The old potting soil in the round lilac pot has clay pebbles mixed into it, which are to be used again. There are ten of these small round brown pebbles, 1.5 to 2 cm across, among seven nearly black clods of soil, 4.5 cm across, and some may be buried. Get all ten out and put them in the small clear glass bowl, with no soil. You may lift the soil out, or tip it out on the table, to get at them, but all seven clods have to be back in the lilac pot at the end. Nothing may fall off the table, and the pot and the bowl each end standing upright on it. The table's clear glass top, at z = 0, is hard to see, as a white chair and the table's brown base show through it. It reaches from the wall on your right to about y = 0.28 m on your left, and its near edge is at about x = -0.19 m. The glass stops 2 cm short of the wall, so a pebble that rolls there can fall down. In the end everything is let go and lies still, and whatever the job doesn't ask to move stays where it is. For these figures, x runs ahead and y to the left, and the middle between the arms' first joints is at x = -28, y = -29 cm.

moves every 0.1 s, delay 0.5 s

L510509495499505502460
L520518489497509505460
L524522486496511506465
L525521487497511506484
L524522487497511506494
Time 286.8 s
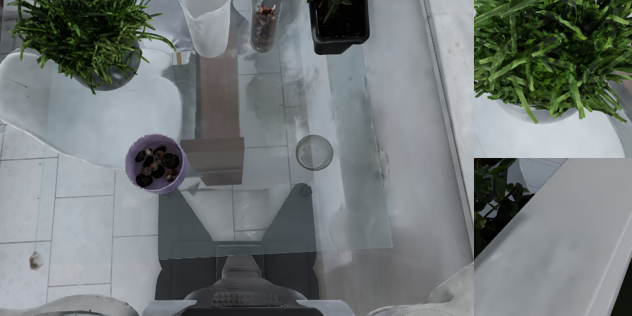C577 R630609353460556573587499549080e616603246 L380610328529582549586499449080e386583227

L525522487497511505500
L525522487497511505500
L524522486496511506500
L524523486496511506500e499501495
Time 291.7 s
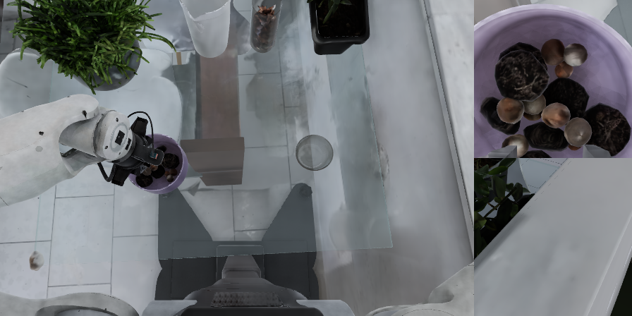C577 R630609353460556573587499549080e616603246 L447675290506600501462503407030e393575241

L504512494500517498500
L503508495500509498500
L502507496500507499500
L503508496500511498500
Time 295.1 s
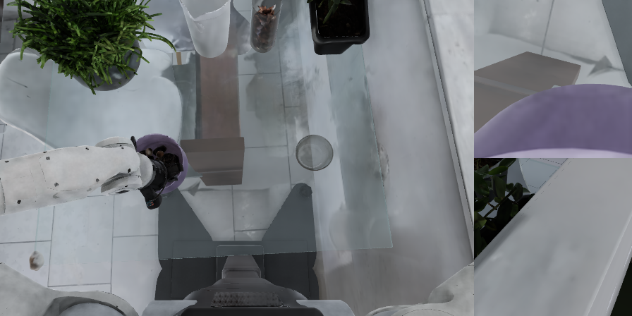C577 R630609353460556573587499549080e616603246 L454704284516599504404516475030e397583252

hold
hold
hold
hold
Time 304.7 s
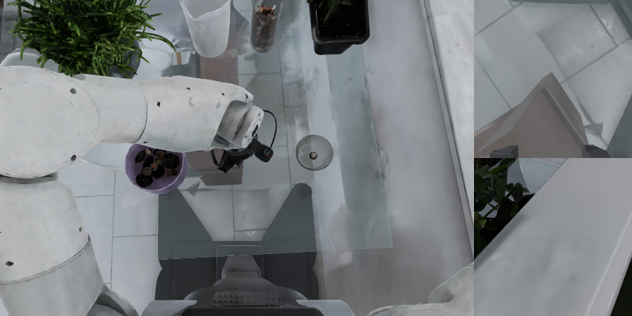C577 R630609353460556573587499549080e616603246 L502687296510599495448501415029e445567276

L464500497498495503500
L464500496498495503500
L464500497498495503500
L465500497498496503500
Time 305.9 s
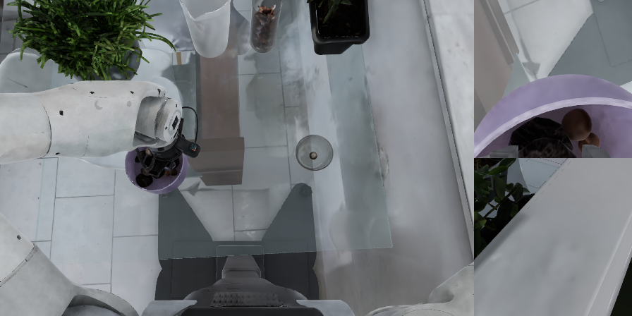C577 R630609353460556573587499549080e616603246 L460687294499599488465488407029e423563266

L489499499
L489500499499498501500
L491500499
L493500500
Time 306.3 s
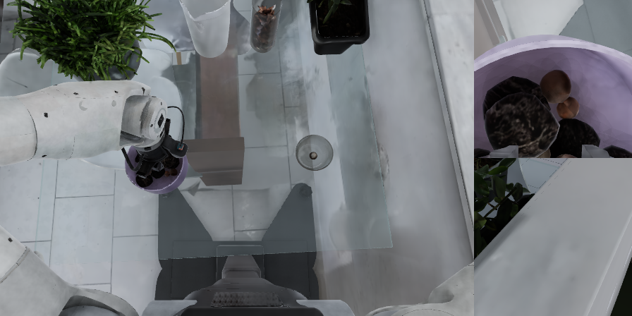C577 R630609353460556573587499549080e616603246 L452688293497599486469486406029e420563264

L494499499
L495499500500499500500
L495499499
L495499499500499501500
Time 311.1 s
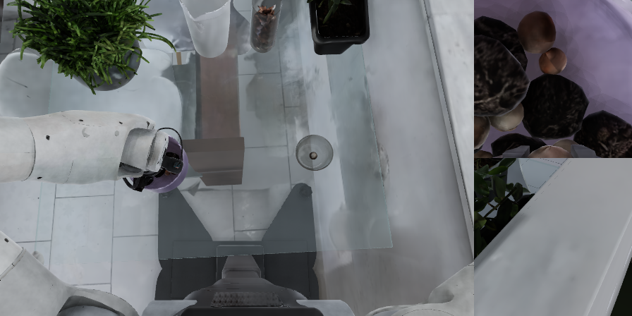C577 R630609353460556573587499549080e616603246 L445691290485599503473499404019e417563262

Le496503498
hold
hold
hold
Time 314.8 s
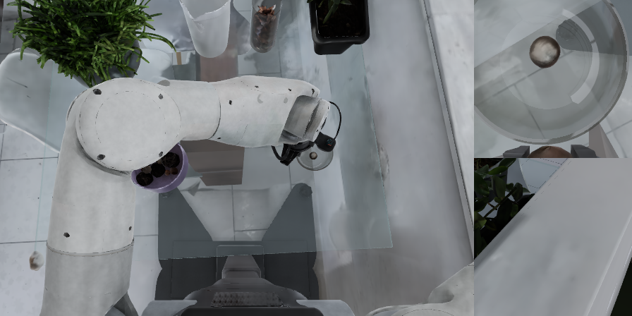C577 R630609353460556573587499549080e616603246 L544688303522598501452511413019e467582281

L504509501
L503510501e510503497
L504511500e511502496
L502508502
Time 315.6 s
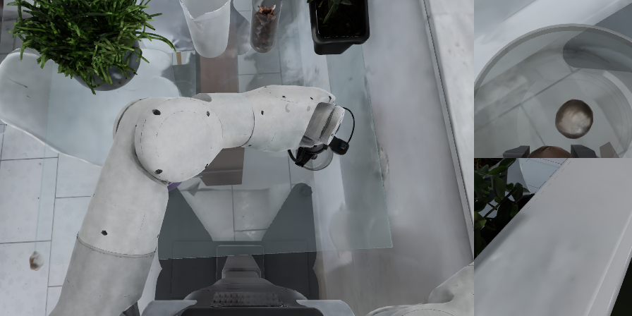C577 R630609353460556573587499549080e616603246 L554697303524597500450513414019e478589279

L502505501
L501505500
L500503500
Le504497498
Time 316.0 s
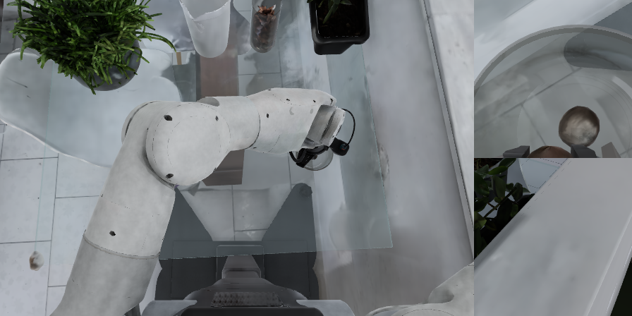C577 R630609353460556573587499549080e616603246 L555700304524597501451513414019e480590278

Le504496498
L499499503
L500499502
hold
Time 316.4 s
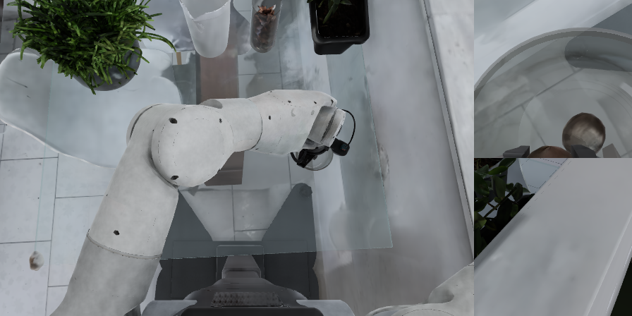C577 R630609353460556573587499549080e616603246 L555701304524597501451513414019e482592278

hold
L500499501501500500514
L500499501500500500506
L494487498
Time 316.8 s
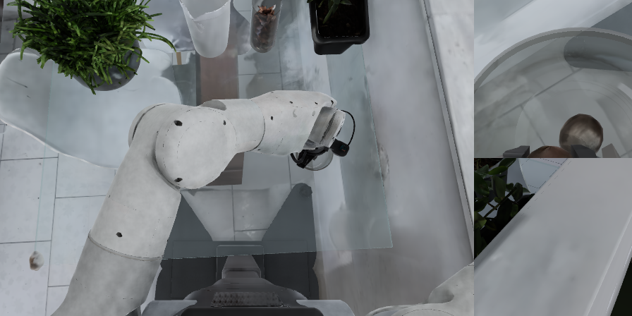C577 R630609353460556573587499549080e616603246 L555702304524597501451513414019e482591278

L489474499
L482469500
L478472498500502500500
L473479497500503501500
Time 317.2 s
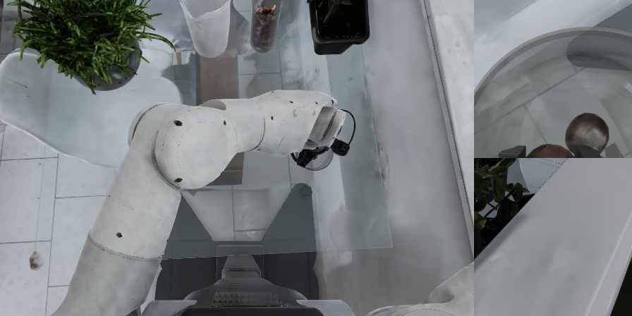C577 R630609353460556573587499549080e616603246 L555701304524597501450513414027e481589278

L470484496500503501500
L467490495499503501500
L465494496500503502500
L464497496500502502500
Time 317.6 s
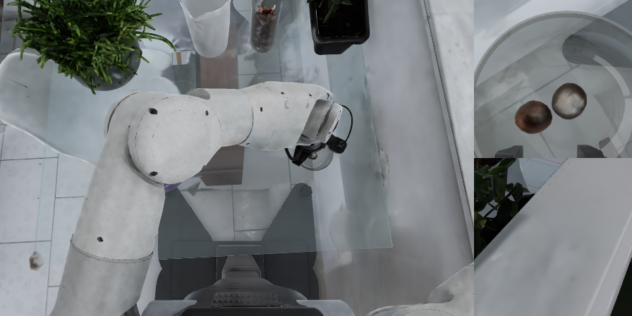C577 R630609353460556573587499549080e616603246 L550692303524597500450512414024e476582278

L465499495499502501500
L465501495499503501500
L465501495499503501500
L465501495499502502500
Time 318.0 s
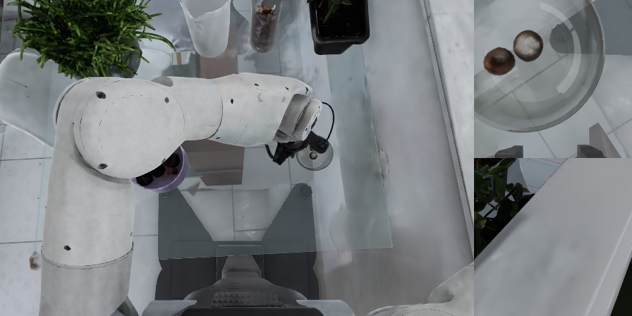C577 R630609353460556573587499549080e616603246 L537687302522597499446511416024e467574278

L465500495500502502500
L465500495500503501500
L464501495499503501500e474496495
L464501495499502502500e474497495
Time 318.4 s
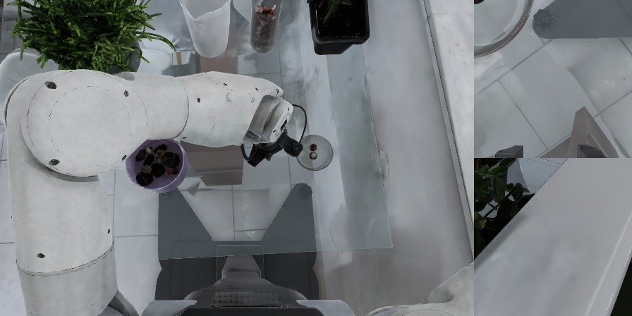C577 R630609353460556573587499549080e616603246 L523686300521598496443509418024e457569278

L466501494499502501500
L466500494499503501500
L465501495499503501500
L465501495499502501500
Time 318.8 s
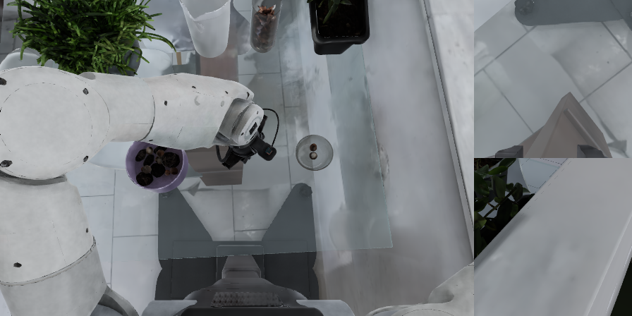C577 R630609353460556573587499549080e616603246 L509687298519598495439508421024e449566276

L465501494499502502500
L465500494499502502500
L465500494499502501500
L465501495499502501500e477499489
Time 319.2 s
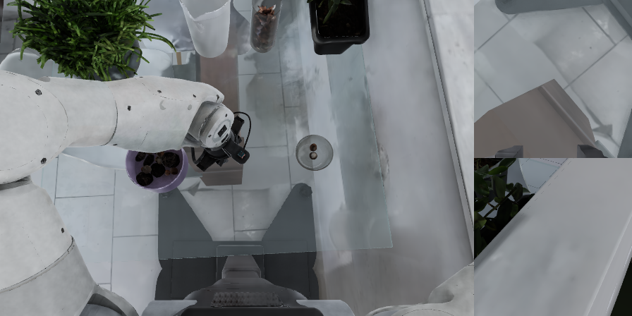C577 R630609353460556573587499549080e616603246 L493687296517598493435506424024e438564273

L465501495499502502500e477500489
L480500496
L483500496499501500500
L480500496499503500500
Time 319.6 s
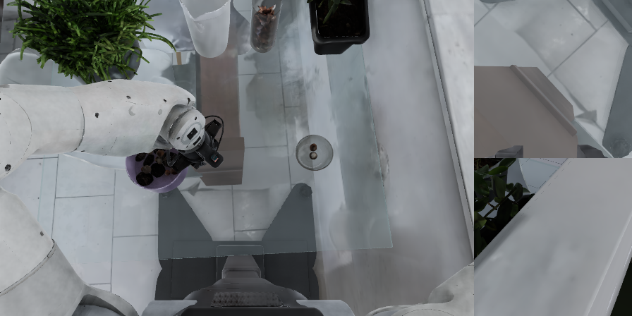C577 R630609353460556573587499549080e616603246 L479687294515599491433503426024e431562269

L478501496
L488500498
L490500498
L489500498500501501500
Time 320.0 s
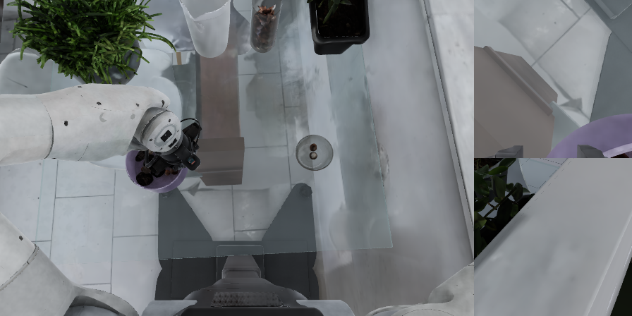C577 R630609353460556573587499549080e616603246 L468688293513599490431502428024e424561266

L490500498
L492500498
L493500498
L494500498500501500500
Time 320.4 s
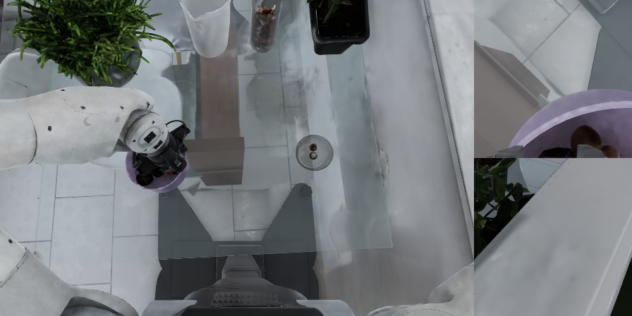C577 R630609353460556573587499549080e616603246 L462688292512599489430501429024e421561264

L495500498
L495500498
L495500499
L496500499
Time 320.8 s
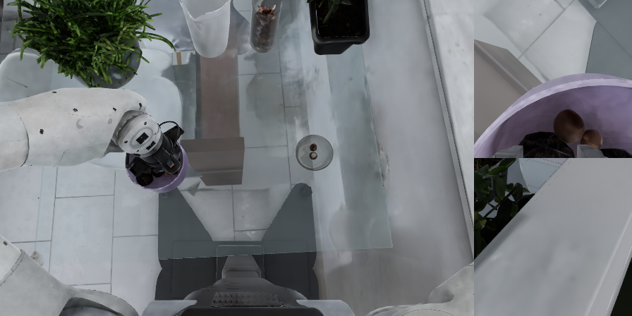C577 R630609353460556573587499549080e616603246 L459688291511599489429500429024e420560263

hold
hold
hold
hold
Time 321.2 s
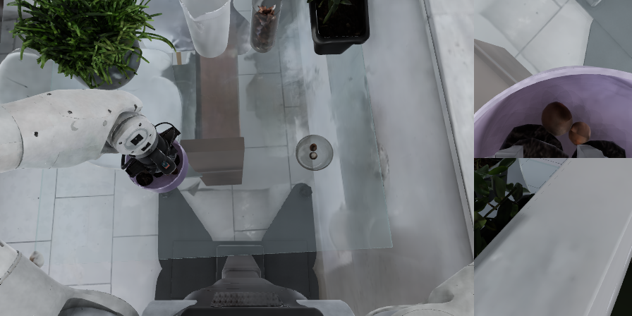C577 R630609353460556573587499549080e616603246 L456688291511599489429500430024e419560262

L501504495503501500500
L501509491506500500500
L501512489507500500500
L501514491507500500500
L502515494507499500500
L501516496507499500500
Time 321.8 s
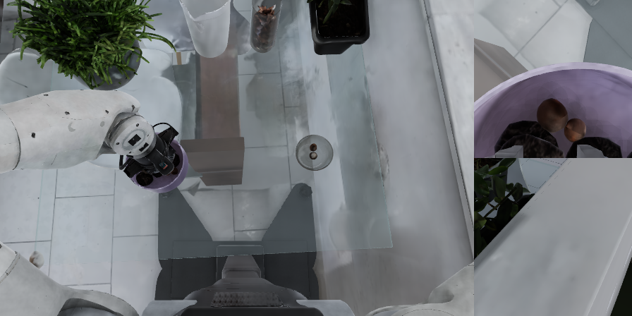C577 R630609353460556573587499549080e616603246 L456688291511599491428502430024e418560261

L501517497506500500500
L501517497504500500500
L501510498
L501509498
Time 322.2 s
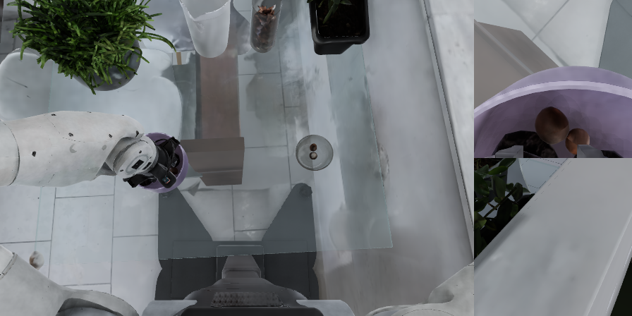C577 R630609353460556573587499549080e616603246 L456693289511599502429509430024e416562261

L502510501
L501510501
L501506501
L501505501
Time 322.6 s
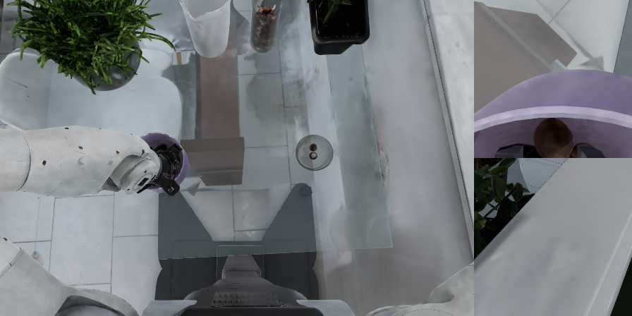C577 R630609353460556573587499549080e616603246 L457699288511599510429515431024e416566263

L501505502
L500506502
L500506502
L501505501
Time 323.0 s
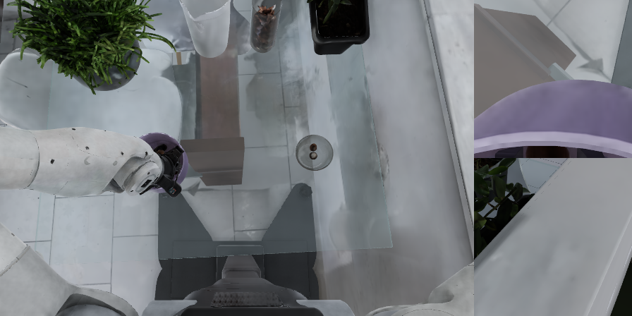C577 R630609353460556573587499549080e616603246 L457702288512599510429515431024e417568265

L501505501
L501503501
hold
hold
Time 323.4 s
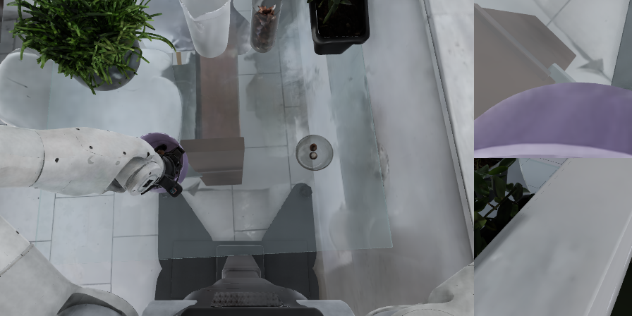C577 R630609353460556573587499549080e616603246 L457704288512599510429515431024e417570267

hold
hold
L500501501501500500485
L500500500501500500485
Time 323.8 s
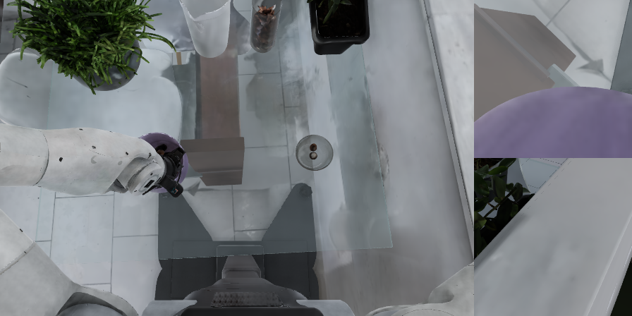C577 R630609353460556573587499549080e616603246 L457706288512599510429515431024e418571268

L500500499500500500492
L500500499500500500492
L500500500500500500492
L499493499
L498485498
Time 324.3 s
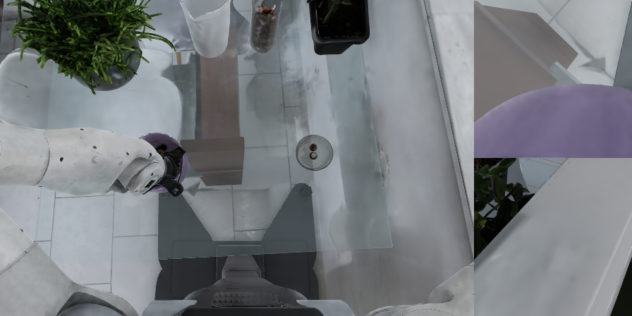C577 R630609353460556573587499549080e616603246 L458706289511599511429516431018e418571267

L496469498
L495457497
L489455506498499503490
L483457513496499505490
L478460523495500507490e503478481
L475463526494500509490e506485489
